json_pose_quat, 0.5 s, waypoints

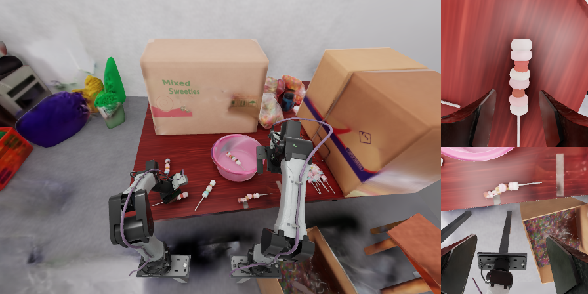R 282 -235 303, 47 1 -88, 0 -100 -2, 87. L 299 194 43, 23 -53 -82, -92 -38 -2, 54. Camera -104 -23 889, 65 -1 -76, 1 -100 2
{"right": {"position": [0.282, -0.235, 0.303], "rotation": [0.008, -0.971, 0.002, -0.241], "gripper": 0.087}, "left": {"position": [0.299, 0.194, 0.043], "rotation": [0.161, 0.791, -0.532, 0.255], "gripper": 0.054}}

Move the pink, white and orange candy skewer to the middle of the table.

{"left": {"position": [0.298, 0.191, 0.017], "rotation": [0.183, 0.787, -0.530, 0.258]}}
